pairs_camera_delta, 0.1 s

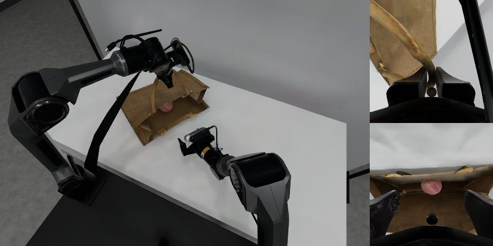R 21 57 781, -46 -41 79, -86 41 -29, 87. L -74 -193 673, 0 -13 99, -41 -90 -12, 13. Camera 779, 0 -51 -86

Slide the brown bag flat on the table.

R: position x=-4 y=-18 z=-13 rotation rx=+3.8 ry=-1.2 rz=+0.1 grip=+1 | L: position x=+0 y=+0 z=+0 rotation rx=+0.1 ry=-0.1 rz=+0.0 grip=-7
